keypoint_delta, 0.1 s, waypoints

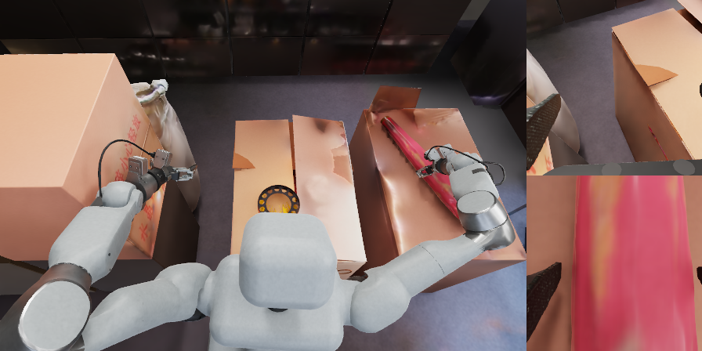R 733 1077 684, 16 84 52, 84 -39 37, 100. L -259 819 533, 28 60 75, 95 -3 -32, 100. Camera 1861, 1 86 51, 100 -1 0

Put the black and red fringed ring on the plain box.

R500499498497502499505498501
